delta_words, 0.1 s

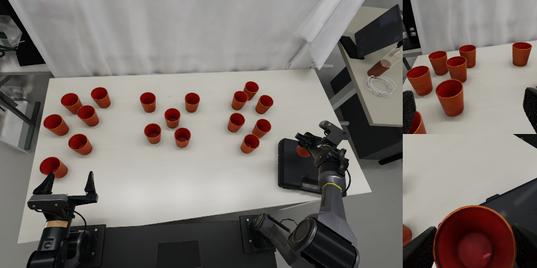R 491 669 309, 37 73 57, 83 2 -56, 67. L -314 663 160, -9 21 97, 99 9 7, 100. Camera 865, 10 90 43, 99 -11 0

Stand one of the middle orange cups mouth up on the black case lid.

R right 85 up 4 away 2 tipaway 1 cw 10 tipright 1 close 41 L right 0
